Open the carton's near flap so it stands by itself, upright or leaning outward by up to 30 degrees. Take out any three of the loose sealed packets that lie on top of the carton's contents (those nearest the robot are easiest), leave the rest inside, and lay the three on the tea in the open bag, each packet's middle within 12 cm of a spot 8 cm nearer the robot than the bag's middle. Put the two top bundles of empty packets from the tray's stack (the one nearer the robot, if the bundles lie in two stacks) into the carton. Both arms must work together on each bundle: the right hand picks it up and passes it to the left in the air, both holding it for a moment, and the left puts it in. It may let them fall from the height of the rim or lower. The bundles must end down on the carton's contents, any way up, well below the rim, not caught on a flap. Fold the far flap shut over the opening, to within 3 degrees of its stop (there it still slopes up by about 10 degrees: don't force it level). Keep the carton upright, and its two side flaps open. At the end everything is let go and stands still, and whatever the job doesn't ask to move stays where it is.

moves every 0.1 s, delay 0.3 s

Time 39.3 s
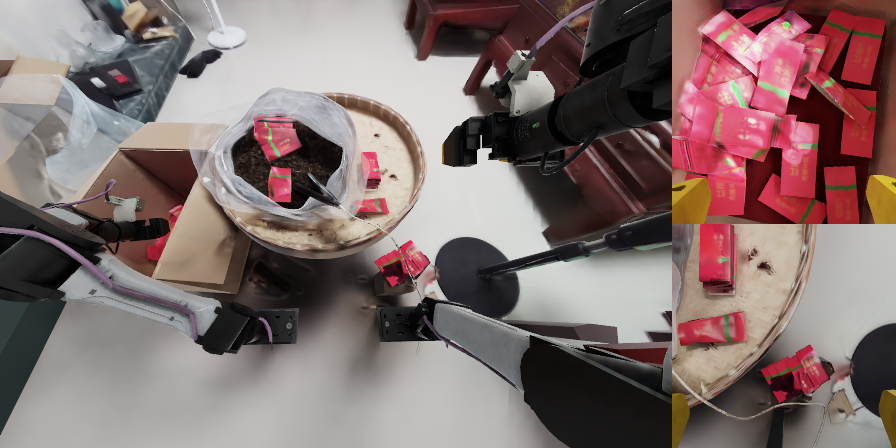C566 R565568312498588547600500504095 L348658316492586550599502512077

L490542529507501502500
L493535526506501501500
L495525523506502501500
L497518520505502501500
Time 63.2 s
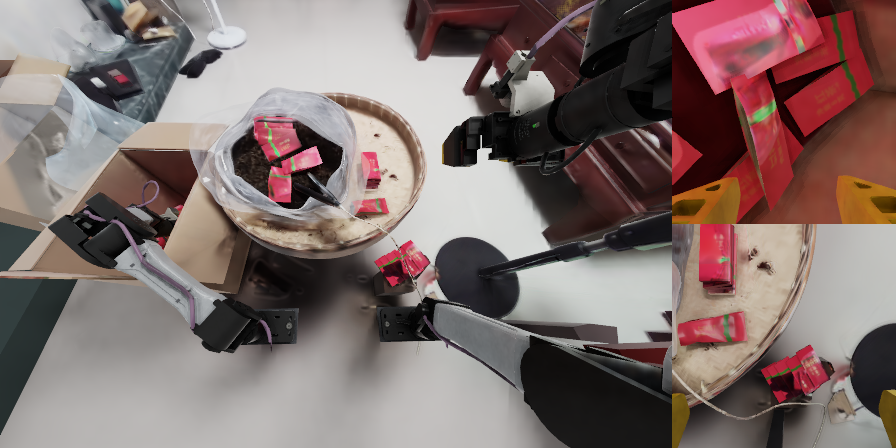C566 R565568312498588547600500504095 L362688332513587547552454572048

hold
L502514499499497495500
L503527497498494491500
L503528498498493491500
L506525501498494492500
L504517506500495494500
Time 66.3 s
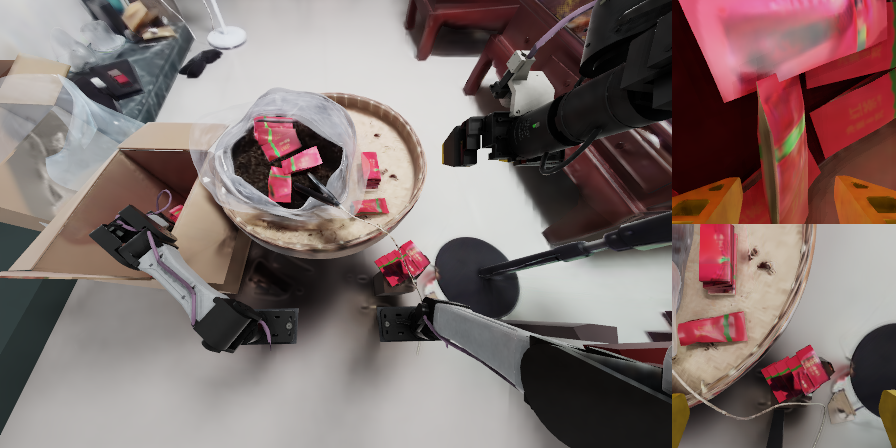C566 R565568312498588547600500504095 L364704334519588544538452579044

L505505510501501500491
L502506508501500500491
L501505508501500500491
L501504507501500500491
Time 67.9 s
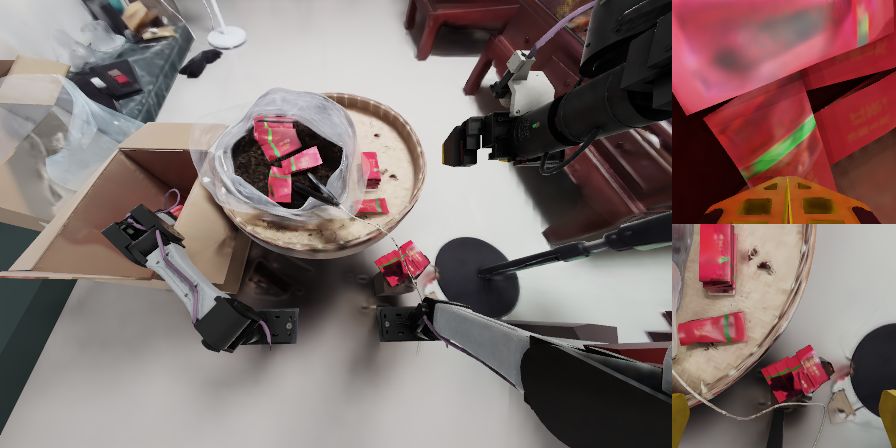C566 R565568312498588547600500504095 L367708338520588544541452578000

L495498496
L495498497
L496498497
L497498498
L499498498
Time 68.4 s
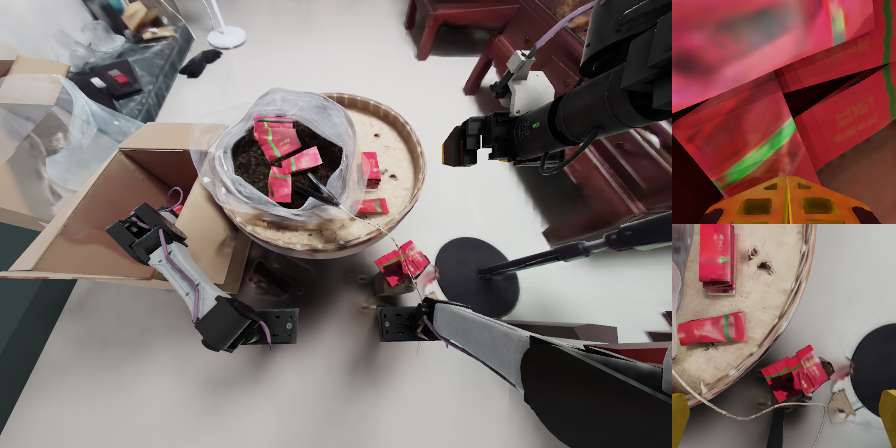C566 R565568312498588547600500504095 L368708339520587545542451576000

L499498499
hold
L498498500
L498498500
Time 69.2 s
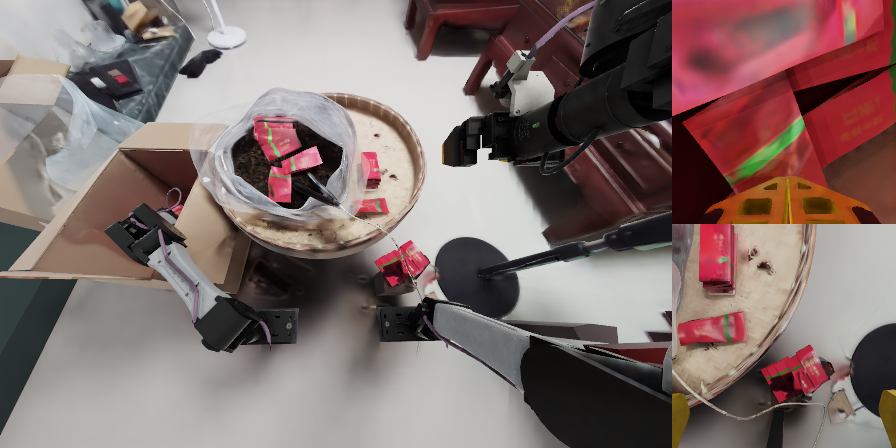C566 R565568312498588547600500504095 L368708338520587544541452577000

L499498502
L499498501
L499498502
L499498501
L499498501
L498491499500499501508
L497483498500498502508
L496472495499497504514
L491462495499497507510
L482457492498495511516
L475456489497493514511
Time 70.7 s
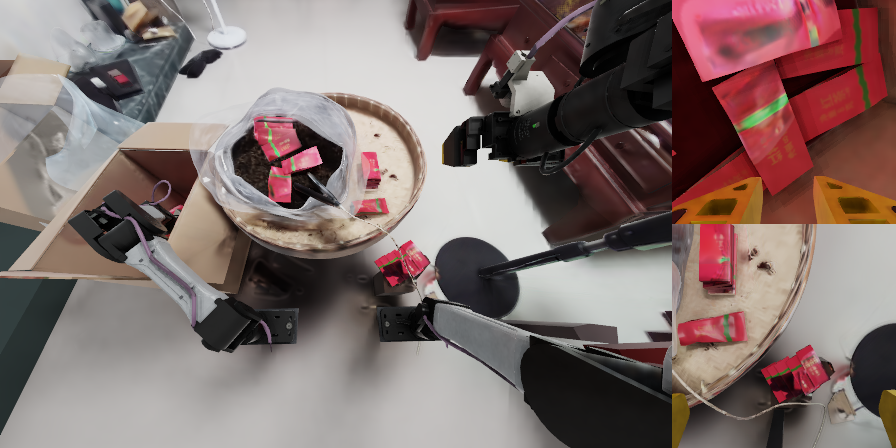C566 R565568312498588547600500504095 L364692335509590542541458581029

L440498475488484526520
L438496475488484527513
L441495479489485526516
L444496482491487524510
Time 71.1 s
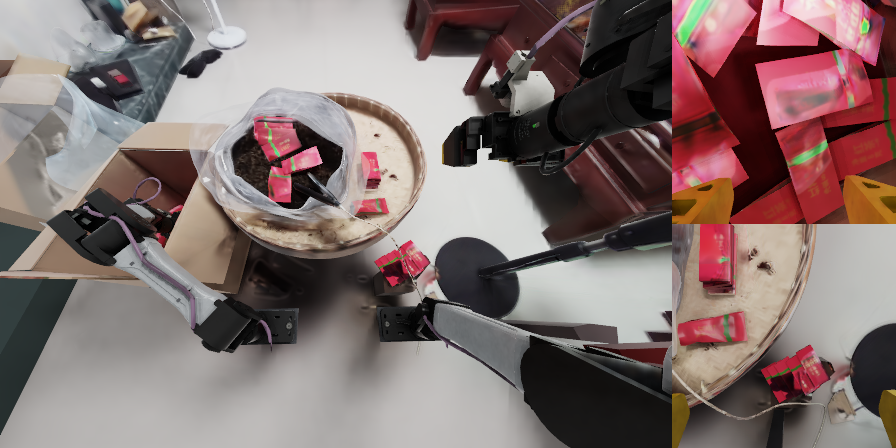C566 R565568312498588547600500504095 L350688330485593535539473588057

L454501483492488520511
L464510482492490516506
L477517482492492511506
L484519484493493508500
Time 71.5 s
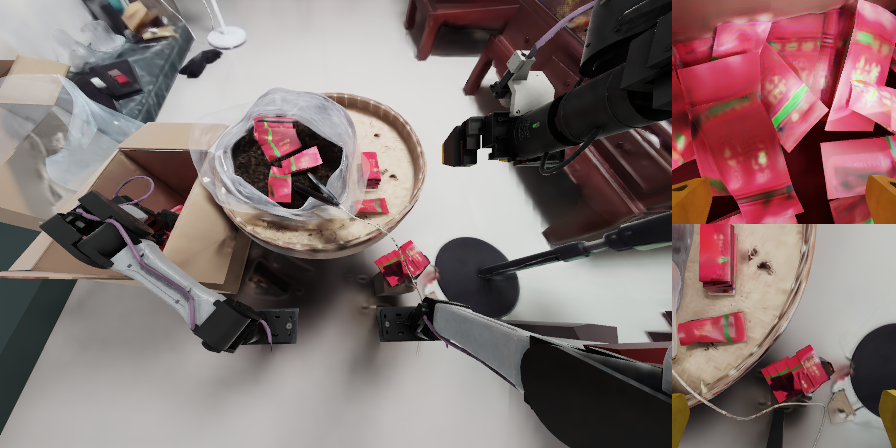C566 R565568312498588547600500504095 L333683327459588524532489594077

L491517488495496505500
L494515492497497503500
L496514494498498502500
L497515495498499502500
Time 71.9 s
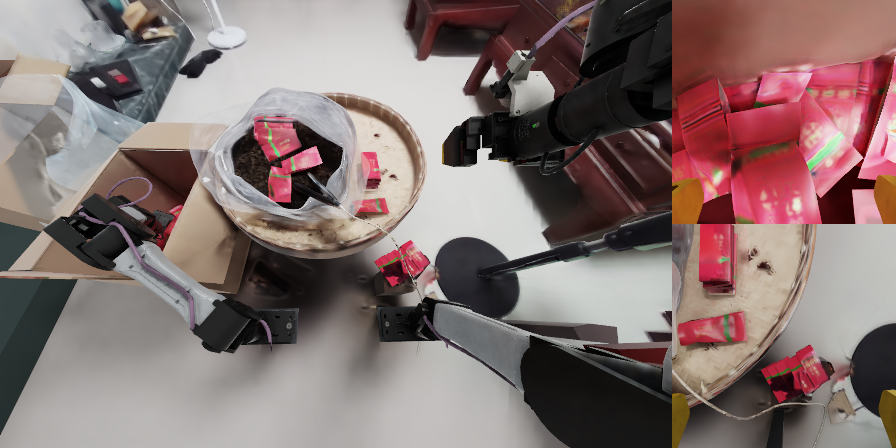C566 R565568312498588547600500504095 L325683324447583517526497596084

L499516494
L500517494
L501516494
L501510496
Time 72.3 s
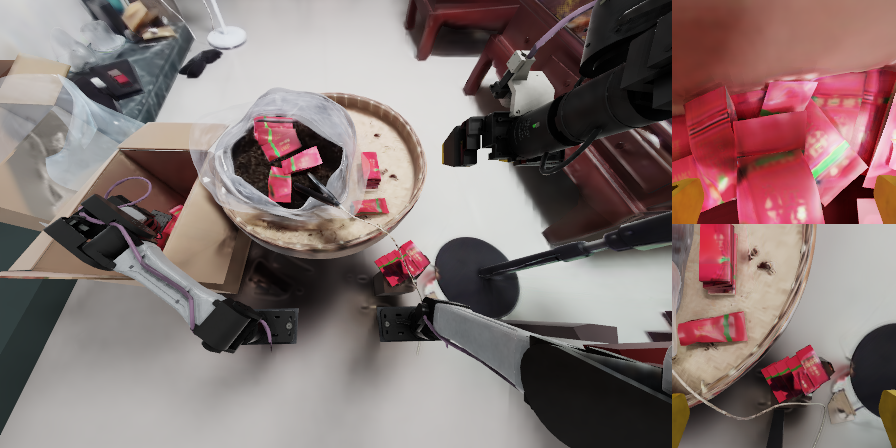C566 R565568312498588547600500504095 L323683324445582516525498597084

L499502499
L497496502
L498496502
L499497502
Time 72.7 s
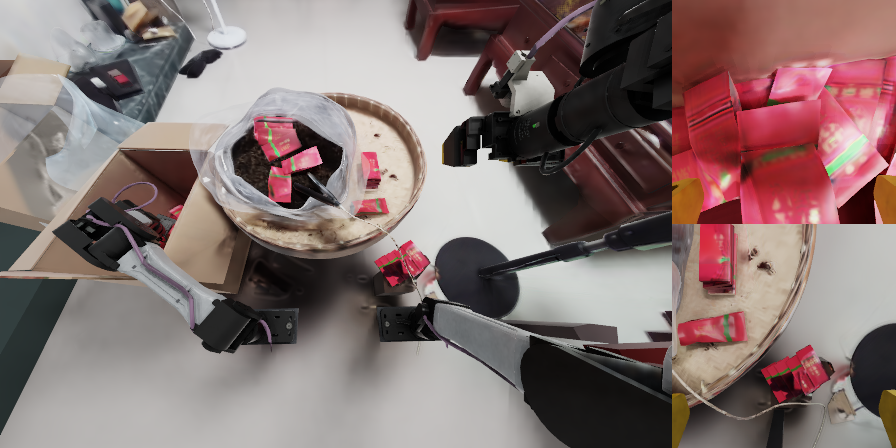C566 R565568312498588547600500504095 L324688321446583513524500597084

L500498501
L500498501
L500498501
L500498501
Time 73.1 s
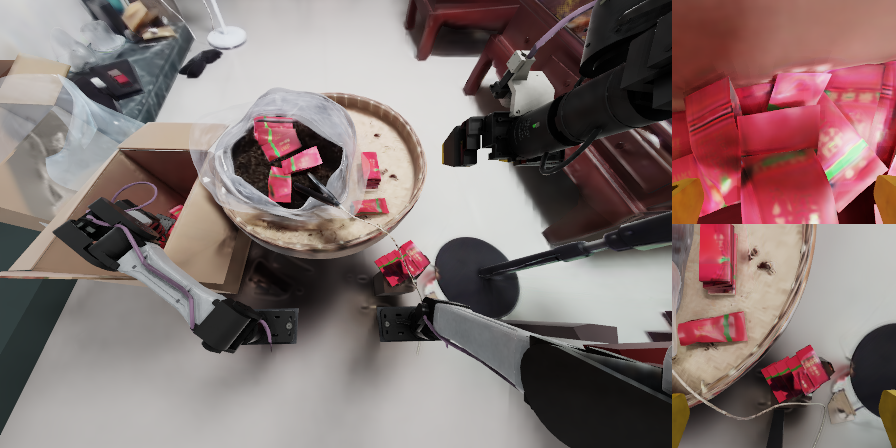C566 R565568312498588547600500504095 L324687322445582514524500597084

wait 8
L497513499
L495525497
L496529496
L501540492498501497500
L503541491498501496500
L501536494499501497500
L503527495
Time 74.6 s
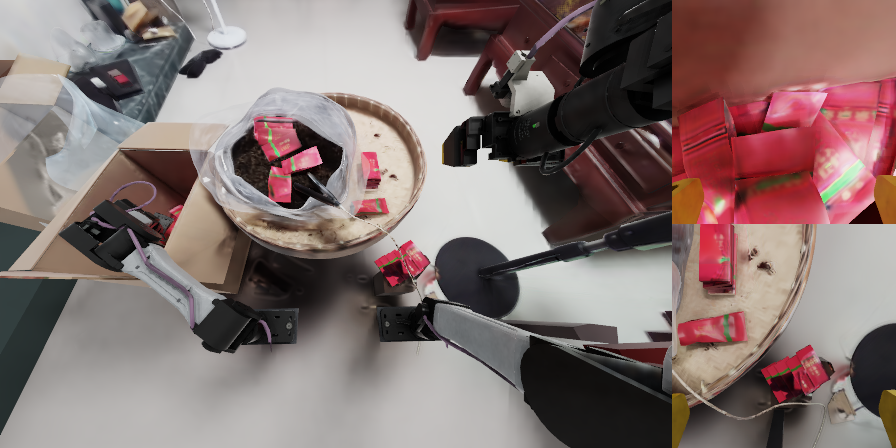C566 R565568312498588547600500504095 L320689323443581515524500597084

L504524496499501497500
L504523497499501497500
L504525497500501497500
L506527495499500496500
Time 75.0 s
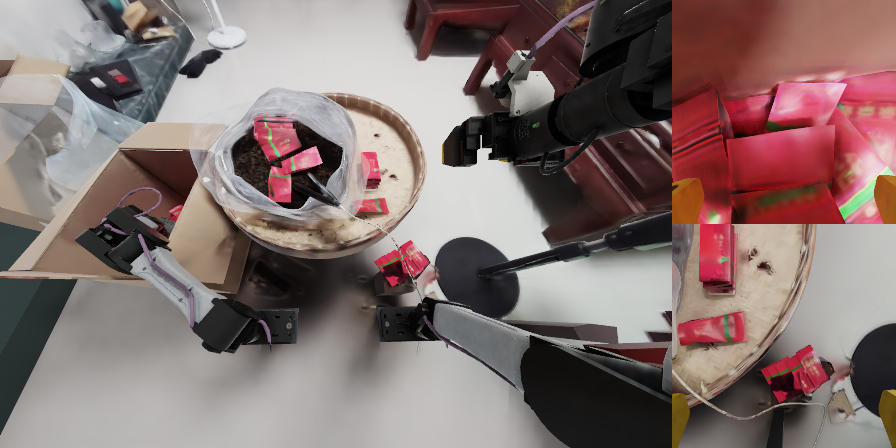C566 R565568312498588547600500504095 L319696322443581514525500597084

L508528493499500496500
L507527493499500496500
L507525493499500496500
L506521494499500496500
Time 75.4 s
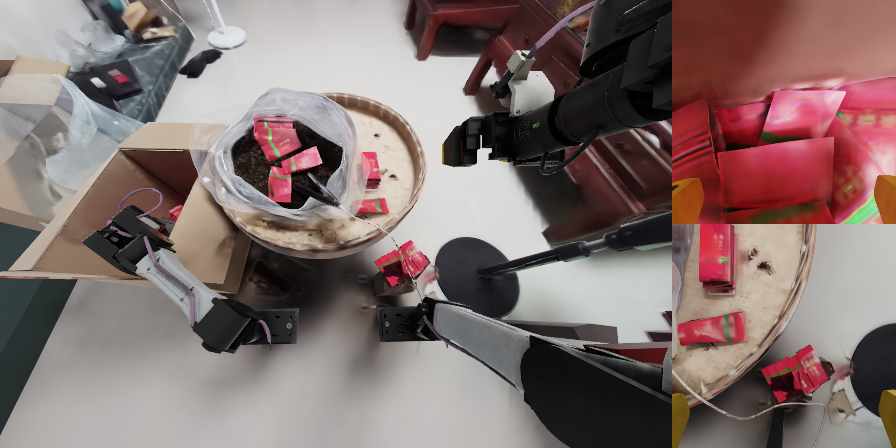C566 R565568312498588547600500504095 L317698323442580515525500597084

L507519494499500496500
L508517494499501496500
L509518494499501497500
L509518494499501496500
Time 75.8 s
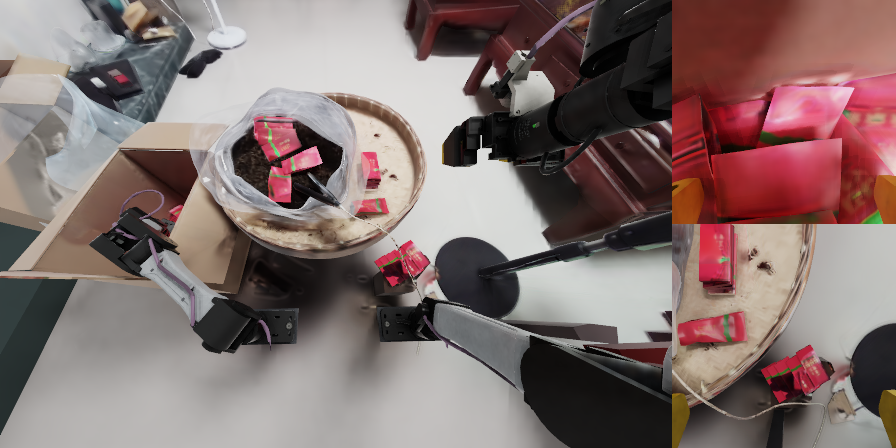C566 R565568312498588547600500504095 L317701323443581514525500597084

L509518494499500496500
L508517494499500497500
L506512496
L506510496
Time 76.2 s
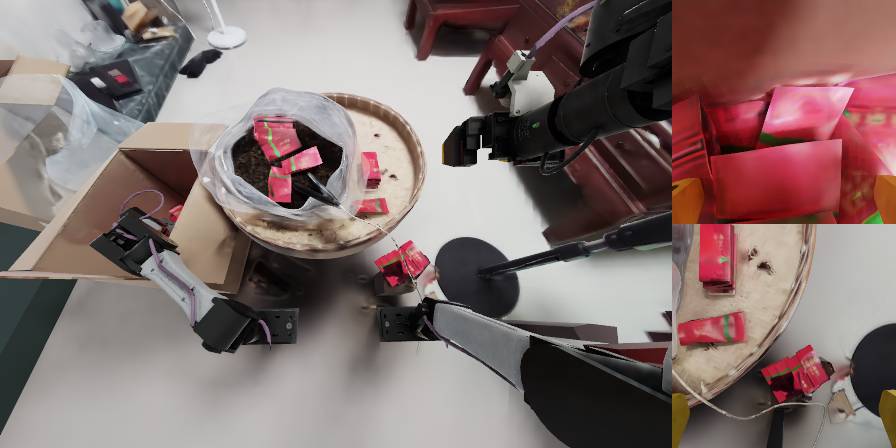C566 R565568312498588547600500504095 L317701323443581514525500597084

L506510497
L506510496
L505509496
L504505497499500498496
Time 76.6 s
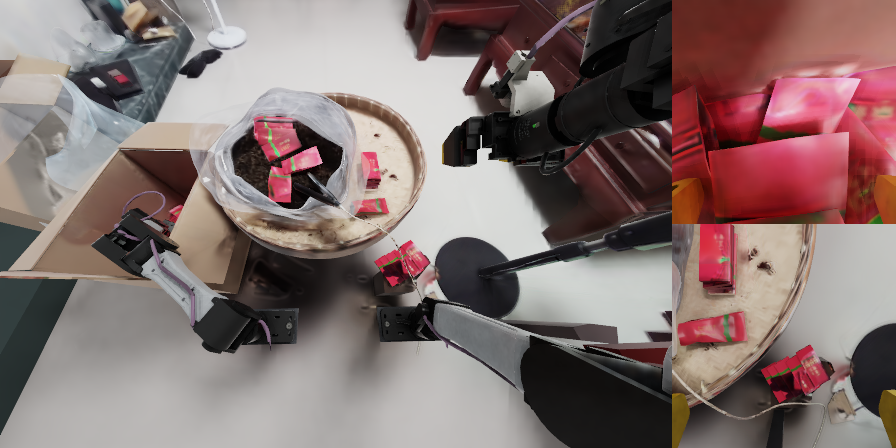C566 R565568312498588547600500504095 L318702323443581514525501597084

L503500498
L503500498499500498491
L503500499500500498491
L503500500500500498491
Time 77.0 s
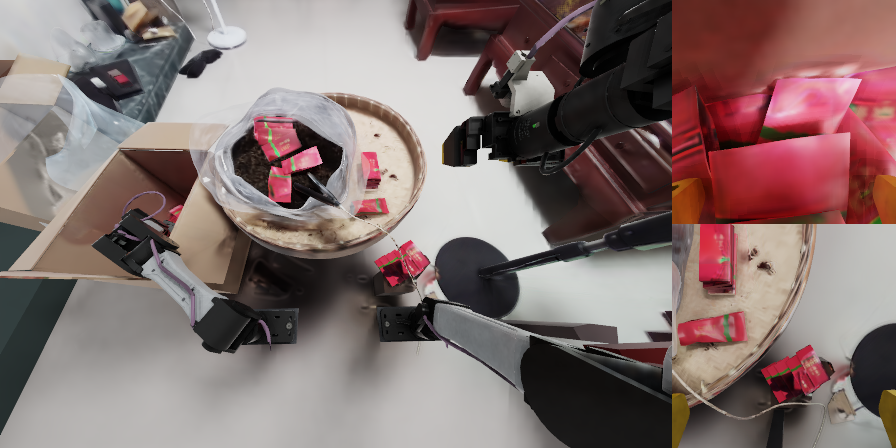C566 R565568312498588547600500504095 L317703322443581514525501597082

L504500502500501498491
L505500503500501498491
L505500505501502498491
L505500506501502498491
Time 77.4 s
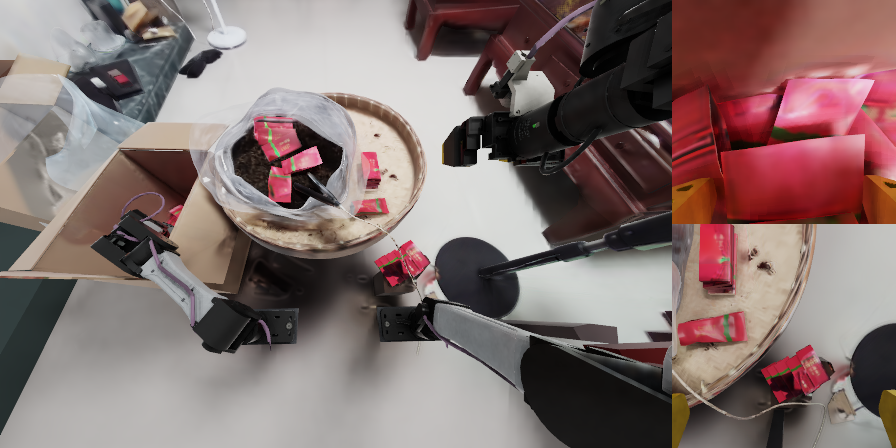C566 R565568312498588547600500504095 L317703321443581513524501597070

L506500507501502498491
L506500509501502498491
L506500508501502498491
L506500508501502498491
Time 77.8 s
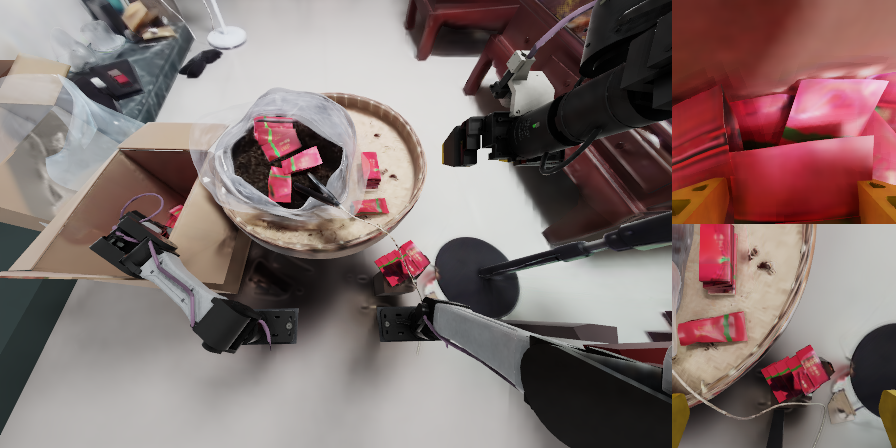C566 R565568312498588547600500504095 L316703320443581511523502597058

L507501507501503498491
L507502507501503498491
L507503505501502497491
L507502504500502498495
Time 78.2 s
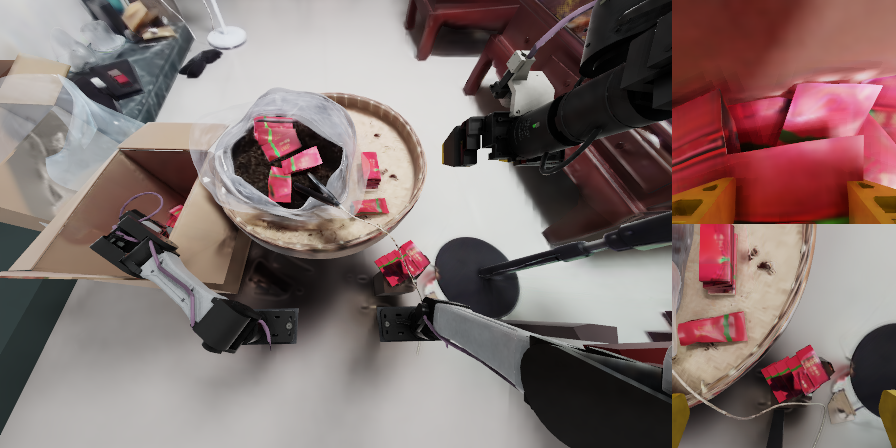C566 R565568312498588547600500504095 L316702320443581512523502597049

L506502504500502498495
L506502502500501498495
L505502501500501498506
L504502500
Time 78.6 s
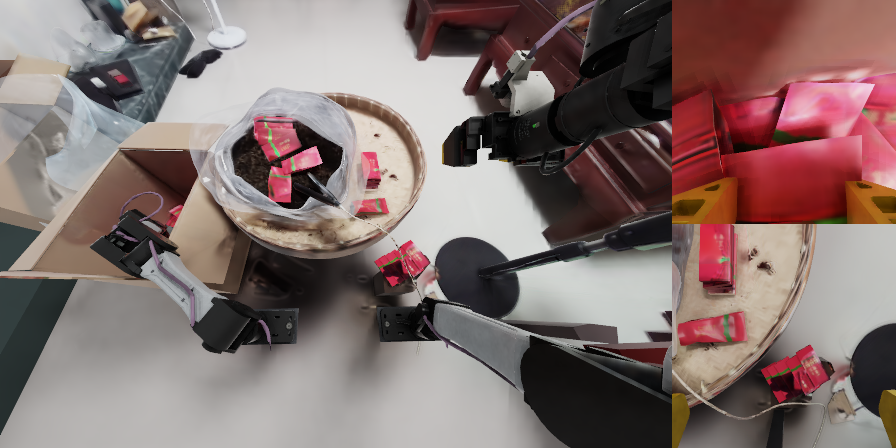C566 R565568312498588547600500504095 L317702321443581513524501597048

L504501500
L504501500
L504501500
L504501499
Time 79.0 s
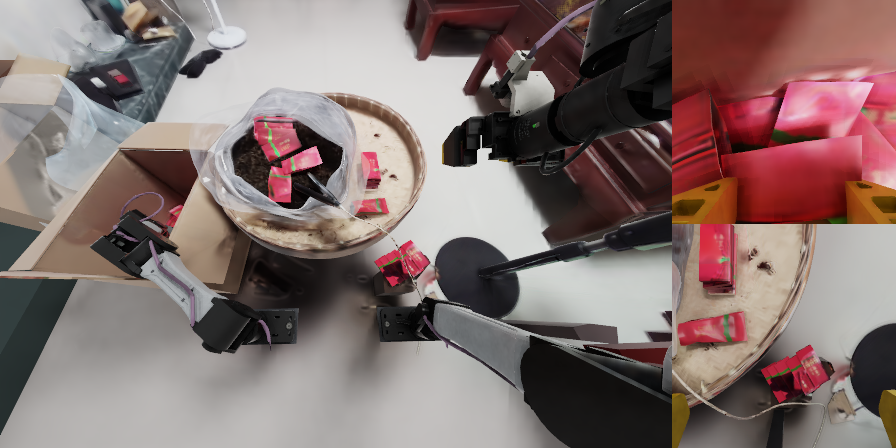C566 R565568312498588547600500504095 L317702321443581514524501597048

L503501499
L504501499
L504501499
L504501499
L503500500
L502500500
L502500500
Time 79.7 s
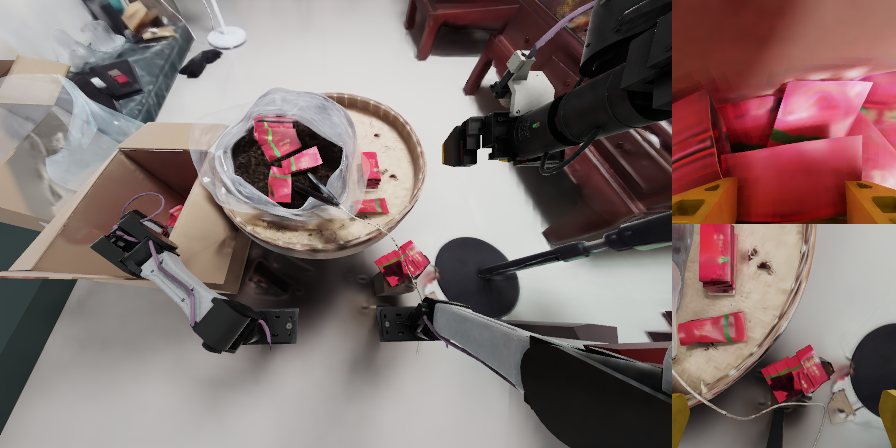C566 R565568312498588547600500504095 L317703321443581514524501597048

L496490501
L491481503
L491466503
L492452504
L490453505
L483454508502499505500
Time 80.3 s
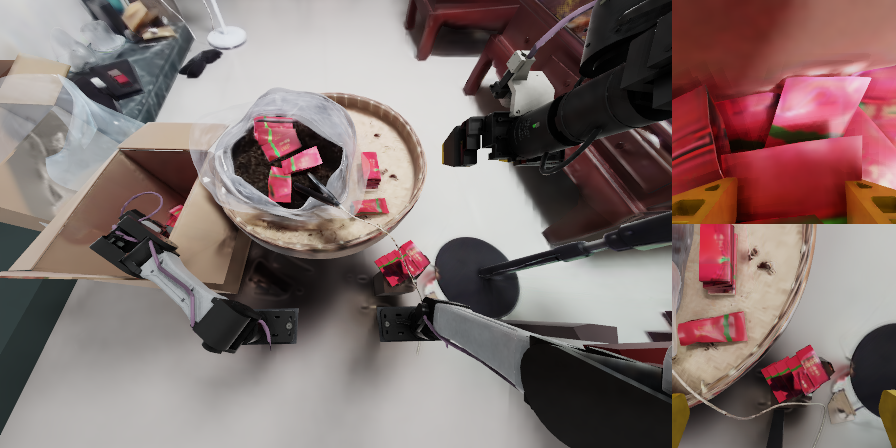C566 R565568312498588547600500504095 L318702321446583513525501597048

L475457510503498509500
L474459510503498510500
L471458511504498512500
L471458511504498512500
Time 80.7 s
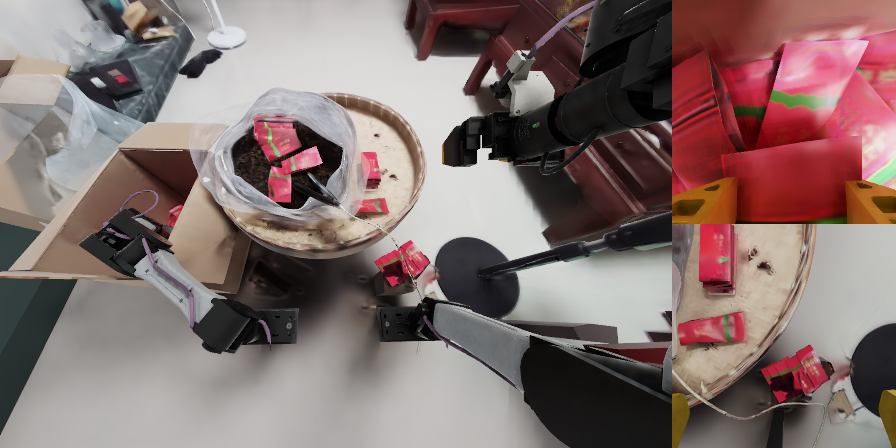C566 R565568312498588547600500504095 L322701320454588512527501596048

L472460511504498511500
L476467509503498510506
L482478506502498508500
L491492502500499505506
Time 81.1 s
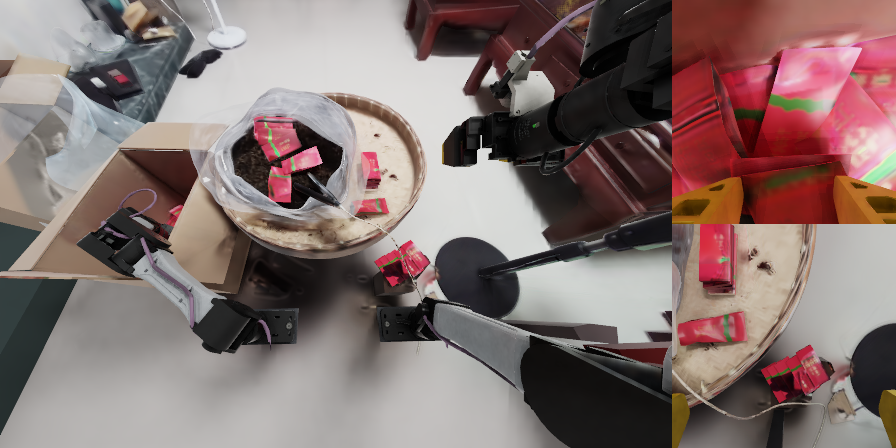C566 R565568312498588547600500504095 L321697321452587513527501596044

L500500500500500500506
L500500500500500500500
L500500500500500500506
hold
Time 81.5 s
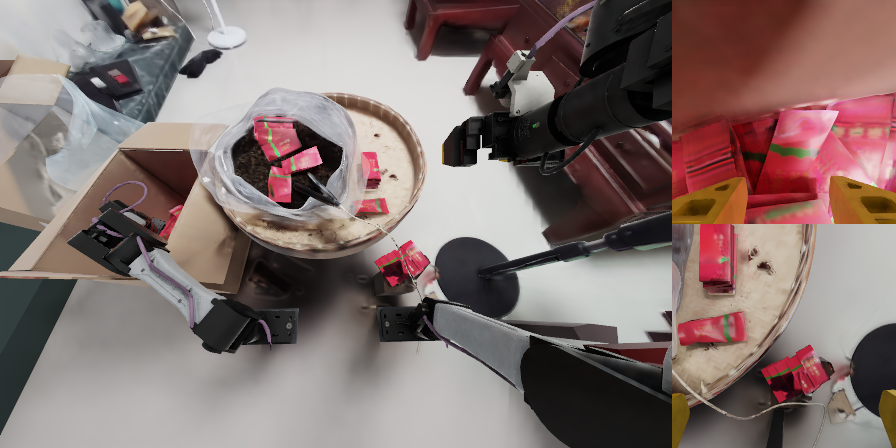C566 R565568312498588547600500504095 L315689323445582515525500597039

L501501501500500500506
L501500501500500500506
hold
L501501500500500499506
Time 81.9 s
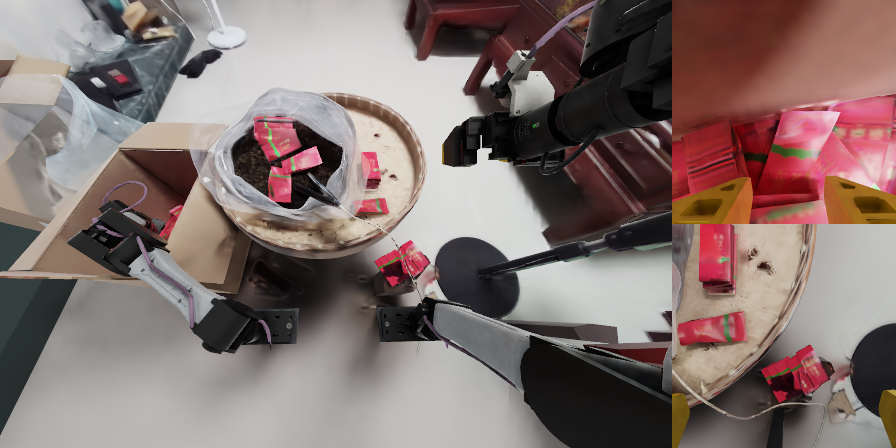C566 R565568312498588547600500504095 L315689323445582514525500597035

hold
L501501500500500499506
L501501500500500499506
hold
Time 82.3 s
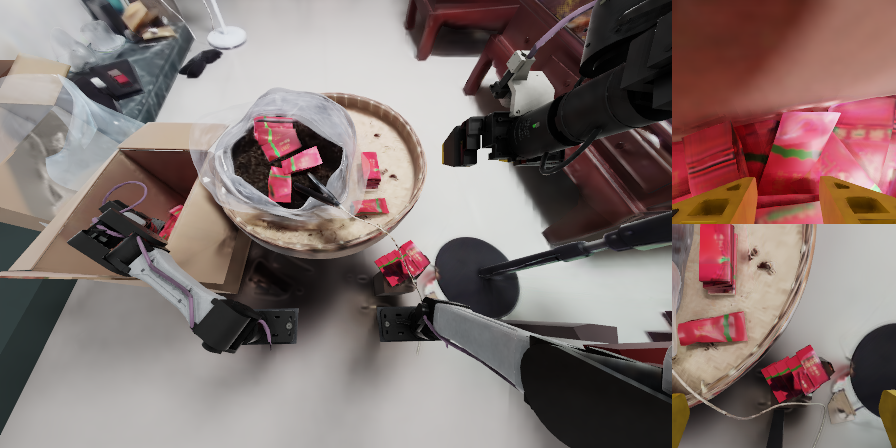C566 R565568312498588547600500504095 L315689323445582514525500597030

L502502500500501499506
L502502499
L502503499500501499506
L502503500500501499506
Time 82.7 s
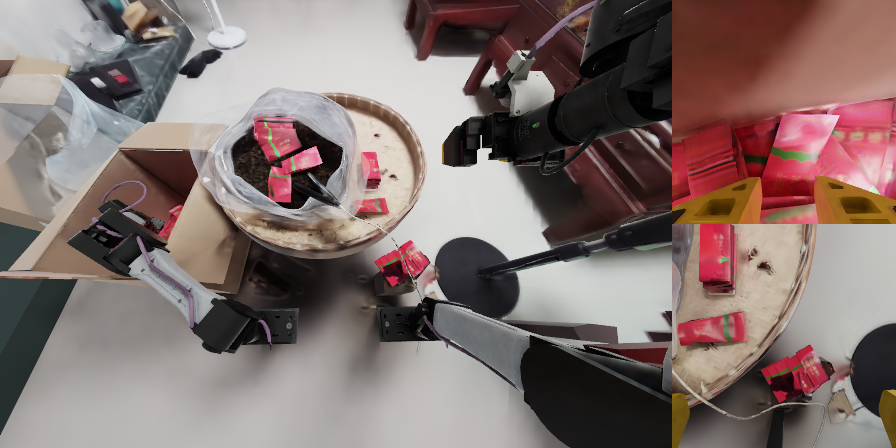C566 R565568312498588547600500504095 L314689323444582514525500597025

L503503500
L503502500500501499506
L502502500
L502503499500500499506
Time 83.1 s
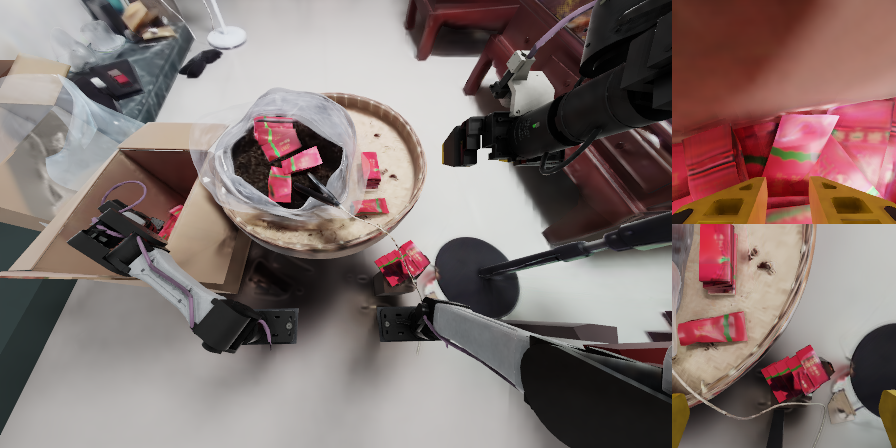C566 R565568312498588547600500504095 L314689323444582514525500597020

L502502499500500499506
L502502499
L502502499499500500506
L501502499
